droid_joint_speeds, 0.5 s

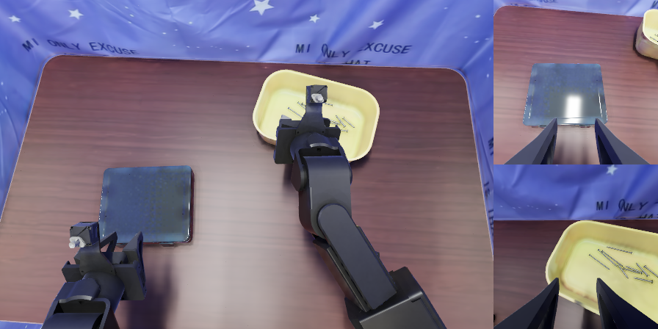R joints -20 10 34 -97 -20 -30 53, 511 -71 145, 78 20 -59, 14 -98 -15, 39. L joints -21 -2 -8 137 -4 11 -67, 278 191 168, 75 3 -66, 7 -100 3, 39. Camera 232 -24 723, 31 6 -95, 7 -100 -4

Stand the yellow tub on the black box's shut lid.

[0.28, 0.01, -0.65, 0.07, 0.14, 0.07, -0.17, 0.60, 0.00, 0.00, 0.00, 0.00, 0.00, 0.00, 0.00, 0.61]
